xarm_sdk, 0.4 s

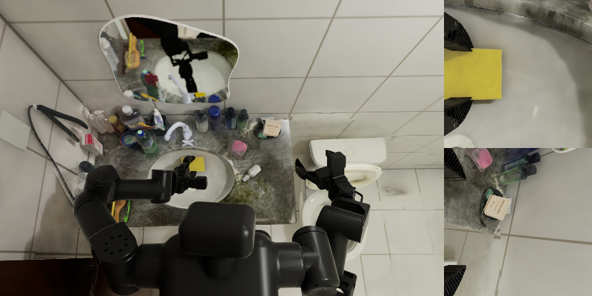R 369 -330 226, 78 22 -59, 27 -96 1, 105. L 424 135 -82, 60 -26 -75, -79 -4 -61, 60. Camera 22 -18 1318, 33 1 -94, -1 -100 -1
right.set_servo_cartesian([369.0, -330.4, 226.2, 179.5, -53.7, 16.3])
right.set_gripper_position(850)
left.set_servo_cartesian([423.5, 134.7, -82.4, -140.9, -13.4, -97.8])
left.set_gripper_position(488)

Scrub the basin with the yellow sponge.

left.set_servo_cartesian([417.4, 102.8, -87.4, -141.4, -21.7, -102.0])
left.set_gripper_position(366)
